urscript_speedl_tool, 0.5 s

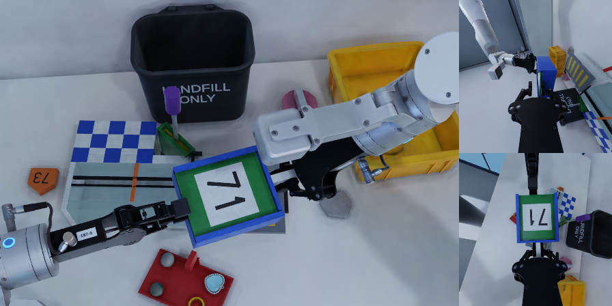R 64 544 284, -57 82 1, -31 -23 92, 10. L -60 510 226, 94 7 34, -14 97 18, 21. Camera 744, 0 86 51, 100 0 0

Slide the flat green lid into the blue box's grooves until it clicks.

speedl(in_tool([-0.095, 0.011, -0.029, -0.27, -0.06, 0.61]), a=5) # right
rq_move(255) # right
speedl(in_tool([-0.009, 0.007, -0.039, -0.03, 0.06, -0.53]), a=5) # left
rq_move(138) # left
